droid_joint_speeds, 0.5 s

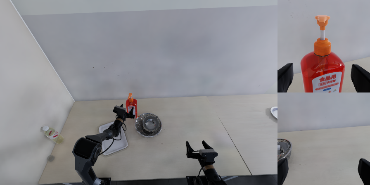R joints 12 0 -1 2 15 5, 185 -290 205, 98 7 -19, 4 -99 -12, 101. L joints -17 102 -45 0 -46 3, 457 136 226, 94 -33 -10, -33 -94 0, 80. Camera -98 39 948, 70 1 -72, -1 -100 -3

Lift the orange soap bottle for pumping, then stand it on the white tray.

[0.00, 0.00, 0.00, 0.00, 0.00, 0.00, 0.00, 0.01, 0.26, -0.41, 0.03, 0.14, -0.03, 0.45]
